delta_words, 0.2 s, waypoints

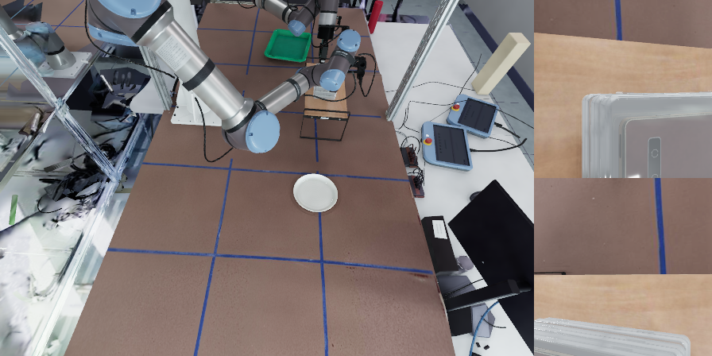R 302 771 1032, 6 90 43, -12 44 -89, 50. L 266 771 1175, -5 90 -43, -10 -44 -89, 49. Camera 991, 1 83 56, 100 -1 0

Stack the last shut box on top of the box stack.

R left 3 up 1 near 4 tipnear 1 close 1 L left 2 up 1 away 8 tipaway 1 close 1
